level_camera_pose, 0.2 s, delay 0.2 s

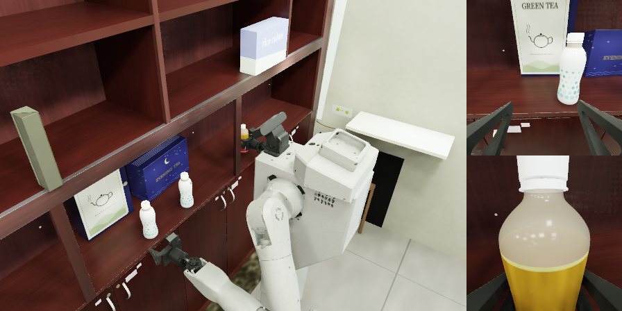R 55 1180 1919, -70 3 71, 71 1 70, 57. L -326 1183 1049, -80 0 60, 60 1 80, 89. Base. Camera 1292, 0 56 83, 100 0 0
R514795730430503571571501570057 L418796512420500560560501580089 B500500500

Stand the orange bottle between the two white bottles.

R520794717428502569569501572017 L416795506419500559559501581090
